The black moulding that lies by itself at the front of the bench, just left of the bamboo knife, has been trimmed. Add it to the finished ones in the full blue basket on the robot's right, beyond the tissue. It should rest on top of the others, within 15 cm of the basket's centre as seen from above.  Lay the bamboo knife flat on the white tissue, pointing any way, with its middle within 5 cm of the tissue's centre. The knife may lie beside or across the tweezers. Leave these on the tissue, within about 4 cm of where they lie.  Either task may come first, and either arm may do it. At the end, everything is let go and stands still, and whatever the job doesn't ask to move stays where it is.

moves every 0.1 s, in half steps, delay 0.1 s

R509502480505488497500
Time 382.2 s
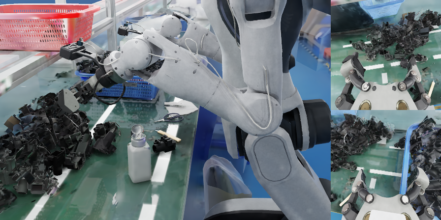C522 R456595600421561498500503600121e578587596 L437586482422559522529503596121e557583455

R518504460513476494500
R527506445518464491500
R532510435521458489500
R532508435524456489500
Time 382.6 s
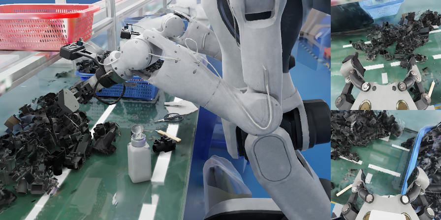C522 R461597590427567487476492597121e579586601 L437586482422559522529503596121e557583455

R531506433522456491500
R529506434522456491494
R531506433521456489495e467486552
R529504434522456491495e457484556
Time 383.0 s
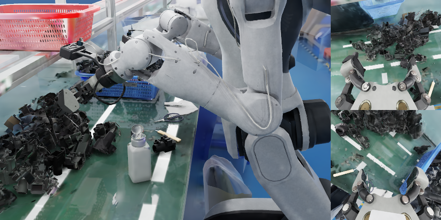C522 R468598577437574477448482584118e576585607 L437586482422559522529503596121e557583455

R529504437525456491500
R529506434522456491500
R528504432522456491500e433482536
R528508432522456491500e407454573
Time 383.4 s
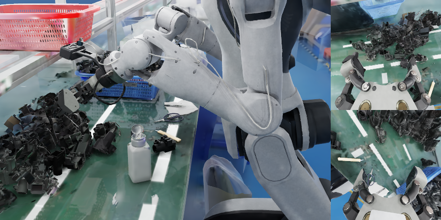C522 R474600563452583471423476559115e565582615 L437586482422559522529503596121e557583455

R527510438525456491500
R527516445528456492500
R525518442526456493500
R525520439523456492495
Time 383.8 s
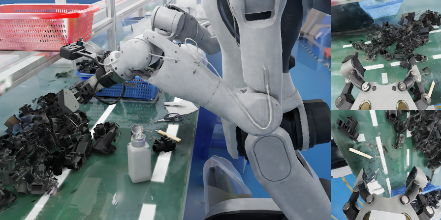C522 R482603548469591472407476527115e544571625 L437586482422559522529503596121e557583455

R525522435523456492495e386432480
R526524432523456492500e389436459
R523526431523454492500
R527528426523454492500
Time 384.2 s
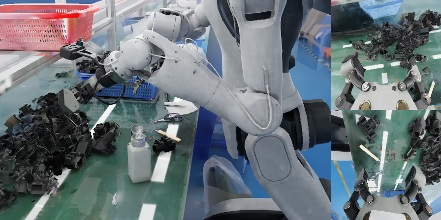C522 R488609535484597480402482492111e523559620 L437586482422559522529503596121e557583455

R531532421522456491500e422456407
R531532421522456491500
R528532425522456493500
R528526435517464494500e463466405
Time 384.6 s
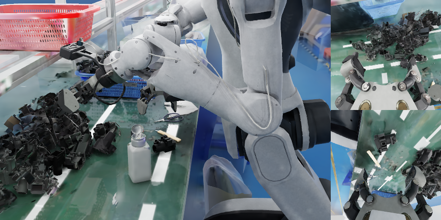C522 R495616520496600493409494459111e510552602 L437586482422559522529503596121e557583455

R520520449513472494500e471462421
R505508473509484499500
R499500491
hold
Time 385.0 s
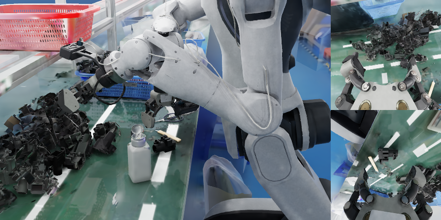C522 R499619512500600501417501445111e505548589 L437586482422559522529503596121e557583455

hold
hold
R504530495500502500500
R505560490500504500500
R510574494
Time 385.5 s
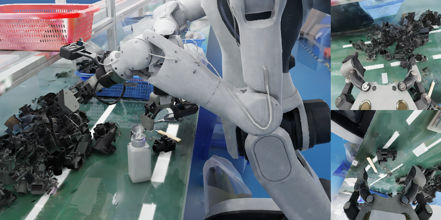C522 R498623511499600501416500445111e505548588 L437586482422559522529503596121e557583455

R510574496e501500483
R507558500e493486485
R496538505
R496518500
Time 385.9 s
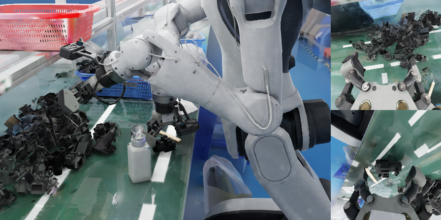C522 R499636510500600501416501446111e506550585 L437586482422559522529503596121e557583455

R502506499
hold
hold
R502500499497500499460
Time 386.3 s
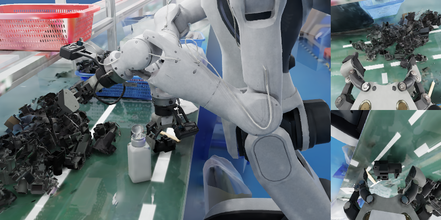C522 R499637510500600501416501446111e506550584 L437586482422559522529503596121e557583455

R502500499497500499460
R501500502500502500460
R500500500500500500460
R500500500500500500460
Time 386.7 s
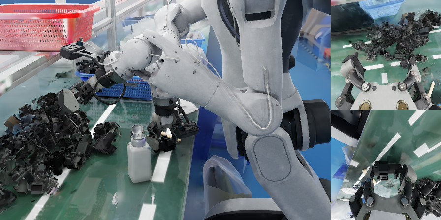C522 R499637510500600501416500446076e506551584 L437586482422559522529503596121e557583455

R500500500500500500460
R500500500500500500460
R500468500
R500438500
